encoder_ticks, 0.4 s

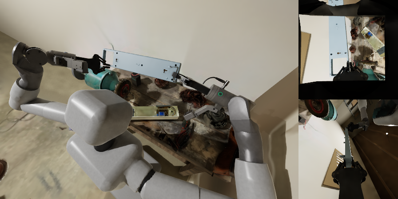R joints -69 111 92 -98 -44 -47 -44, 345 -79 457, -6 99 11, -78 -12 62, 21. L joints -84 113 16 -129 -60 37 -70, 255 234 405, 76 -45 -47, -59 -19 -78, 3. Camera -1 -209 791, 46 35 -82, 60 -80 0
1264,3310,3097,930,1549,1515,1550,21,1087,3335,2225,581,1363,2469,1254,3

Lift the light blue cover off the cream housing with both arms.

1266,3333,3115,955,1456,1594,1475,0,1033,3324,2297,586,1421,2355,1306,0
